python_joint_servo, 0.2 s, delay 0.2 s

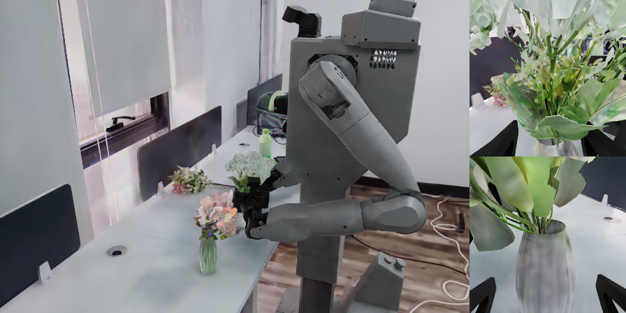R joints 7 -34 48 109 -15 10 28, 280 110 84, 18 98 -4, 98 -18 0, 89. L joints -44 5 14 -120 17 -23 68, 267 162 155, 53 -84 12, -83 -55 -14, 53. Camera -207 1418 776, 35 -87 -34, -93 -37 0
right.servo_j([0.130, -0.602, 0.846, 1.896, -0.257, 0.180, 0.484])
right.gripper.move(0.089)
left.servo_j([-0.763, 0.079, 0.249, -2.087, 0.298, -0.395, 1.192])
left.gripper.move(0.053)

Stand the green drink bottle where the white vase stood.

right.servo_j([0.208, -0.751, 0.779, 1.956, -0.318, 0.251, 0.490])
right.gripper.move(0.090)
left.servo_j([-0.868, 0.067, 0.363, -2.101, 0.409, -0.372, 1.253])
left.gripper.move(0.054)
